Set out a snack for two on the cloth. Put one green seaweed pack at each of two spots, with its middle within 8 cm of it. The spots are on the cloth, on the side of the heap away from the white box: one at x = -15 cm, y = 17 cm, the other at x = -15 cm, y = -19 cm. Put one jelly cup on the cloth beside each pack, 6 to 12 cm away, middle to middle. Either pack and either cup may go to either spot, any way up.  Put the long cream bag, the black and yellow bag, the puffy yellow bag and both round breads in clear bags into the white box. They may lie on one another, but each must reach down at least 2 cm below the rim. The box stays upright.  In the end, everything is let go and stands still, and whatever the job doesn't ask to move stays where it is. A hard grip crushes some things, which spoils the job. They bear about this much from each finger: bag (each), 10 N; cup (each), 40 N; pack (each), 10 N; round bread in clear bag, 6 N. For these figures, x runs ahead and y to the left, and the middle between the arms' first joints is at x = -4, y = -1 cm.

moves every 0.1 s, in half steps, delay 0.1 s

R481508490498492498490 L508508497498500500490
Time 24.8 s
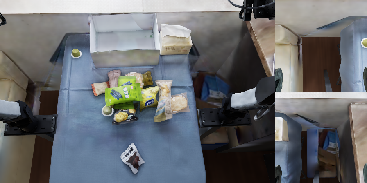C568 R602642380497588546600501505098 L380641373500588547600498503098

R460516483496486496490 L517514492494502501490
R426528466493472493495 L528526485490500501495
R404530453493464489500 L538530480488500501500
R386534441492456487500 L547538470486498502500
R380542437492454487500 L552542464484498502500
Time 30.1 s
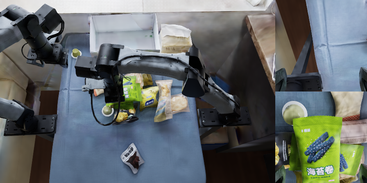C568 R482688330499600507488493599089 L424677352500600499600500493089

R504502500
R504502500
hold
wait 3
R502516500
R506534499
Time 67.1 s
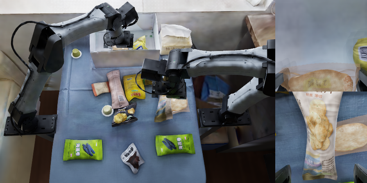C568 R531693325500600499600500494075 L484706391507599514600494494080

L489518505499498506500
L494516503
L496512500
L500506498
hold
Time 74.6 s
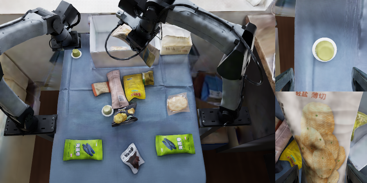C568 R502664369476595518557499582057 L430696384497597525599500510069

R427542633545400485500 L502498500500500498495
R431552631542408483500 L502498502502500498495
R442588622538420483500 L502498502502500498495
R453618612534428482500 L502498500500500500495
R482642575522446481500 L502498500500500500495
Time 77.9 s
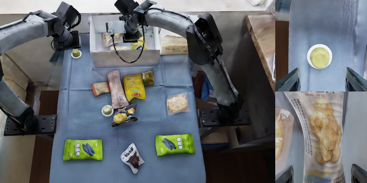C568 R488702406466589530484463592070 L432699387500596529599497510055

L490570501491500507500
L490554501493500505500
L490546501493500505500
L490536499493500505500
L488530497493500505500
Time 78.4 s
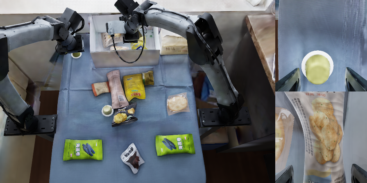C568 R488702405466589530484464592070 L432707388499596528599498510055

L488526499493500505500
L488524499493500505500
L490524499493500505500
L490524499493500505500
L492518501494500503500
L496508500
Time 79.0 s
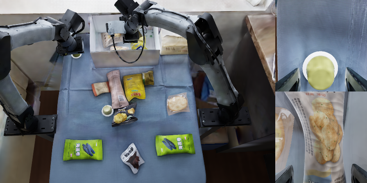C568 R488702405466589530484464592069 L431710388498597525599500511055

hold
hold
hold
R491482507504500504500 L500500502500502500495
R483464514507500507500 L500500502500502500495
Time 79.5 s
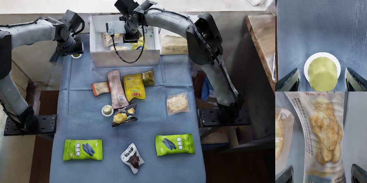C568 R488702405466589530484464592069 L431711388498597524599500511053

R485434514503506508500 L500498502500500500492
R485402512501510508500 L500498502502500500492
R508388481493524509500 L500498502502500500492
R533392452483536510500 L500498502502500500492
R557418419475550507500 L500498502502500500492
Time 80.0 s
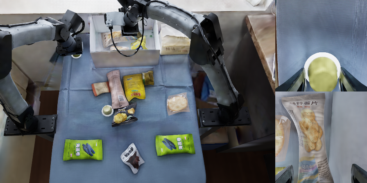C568 R489689404467590529489465593069 L431711388498597524599500510040

R567430404473560509500 L500498502502500500492
R575464387462576506500 L500498502500500500492
R577490378456588503500 L500498500500500500492
R582508376456594499500 L500498500500500500495
R588512375461594496500 L500498500500500500495
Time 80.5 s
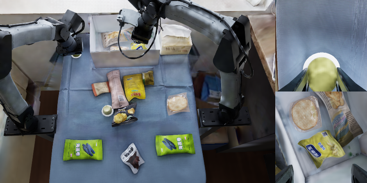C568 R505677383474594521528487595069 L431711388498597525599500510033

R592512373467592496500 L500498500500500500506
R592512373471590495500
R592520377473596491500 L508484513506500497500
R591528379470604487500 L515472524509500495500
R586538389474602485500 L511450511506500497500
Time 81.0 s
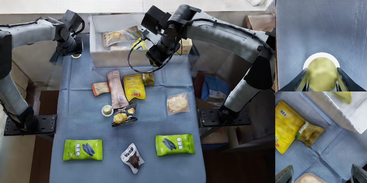C568 R525678356486599510573503568069 L431710388498597525599500510033

R581544396478600484500 L503432494498500502500
R574556405484582486500 L500432484
R568564410488568485500 L505430493508500497500
R550574432490554487500 L508444501511500495500
R529578454493548489500 L509460505509500495500
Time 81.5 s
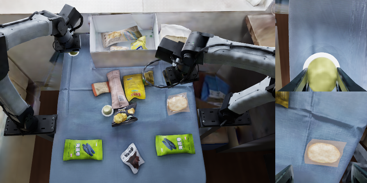C568 R543689333498600501597502522069 L430702386496597522599501510033

R515570476495536489500 L509472505508500497500
R510560485497526488500 L510476503506500497500
R505540493499516492500 L510476503506500497500
R507526493499510490500 L511476505508500497500
R506516495499504490500 L507478505508498497500
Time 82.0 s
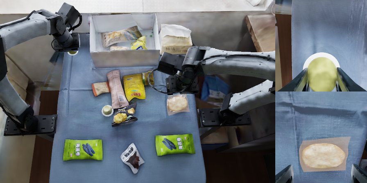C568 R545699331499600500600501506069 L430701386497597522599501510033

R502514496499502490500 L504484504
R502514496499502492500 L504492502
R502514496499502492500
R502510498499500494500
R502506500
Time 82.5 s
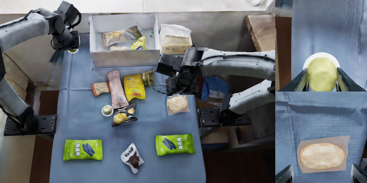C568 R545700330501600499600499505069 L431699386498597525599500511033

hold
hold
hold
hold
R500500502502500498529 L505500475
R500500502502500498529 L513500452
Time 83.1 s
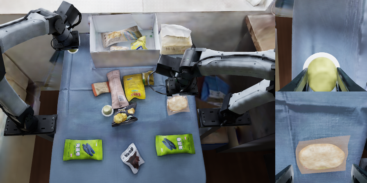C568 R545700330503600498600498505077 L431698386497597525599500511033

R500498502502500500514 L519500407
L524506374
L527508350494496503500
L528508342494492503500
L526508340496488502500
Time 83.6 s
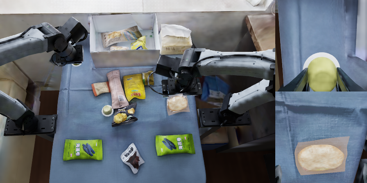C568 R545701330504600499600497505098 L440695361499597526600499505033

L526508340496486500500
L524510342498482502500
L524514342498480502500
L522522346498478502500
L521528351500476502500
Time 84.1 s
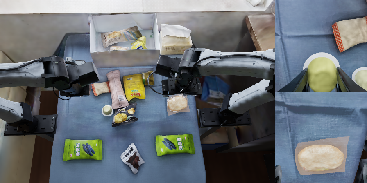C568 R545701330504600499600497505098 L449693329501597525600498501033

L519540367500476502500
L520552381500476504500
L516562416500478502500
L513572440500480502500
L501570472500484504500
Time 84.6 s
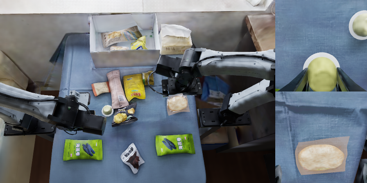C568 R545700330503600499600497505098 L456701301503597525600496506033

L483570490501488510500
L474554503502492514500
L476538503502496514500
L478528503501498512500
L480528502501500512500
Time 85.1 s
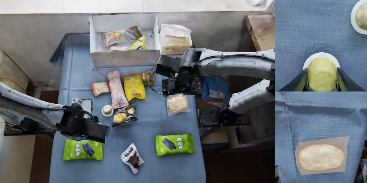C568 R545700330503600499600497505098 L456706300502597525599495511033

L480528502501500512500
L478528503501500512500
L482522502501500510500
L490512499
L496504498
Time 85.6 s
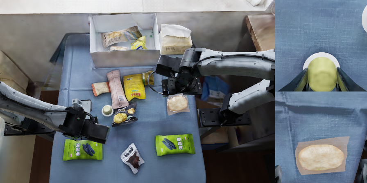C568 R545700330503600499600497505098 L454709300497597526599500511033

hold
hold
hold
R500520500 L500502500498500500520
R500540500 L500502500498500500520
R506560499 L500500500500500500511
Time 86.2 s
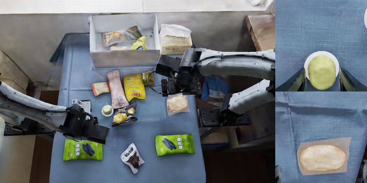C568 R542701331499600501600501505098 L454710300497597525599500511052

R519572494495500491500
R523572491495500489500
R525566491495500489500
R525554491495500489500
R523546491495500489500
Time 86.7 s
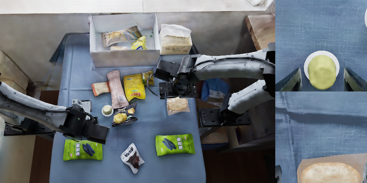C568 R542710331498600501600502505098 L454710300497597525599500511052

R521534493495500491500
R521528493495500491500
R521524493495500491500
R521522493495500491500
R521522493495500491500
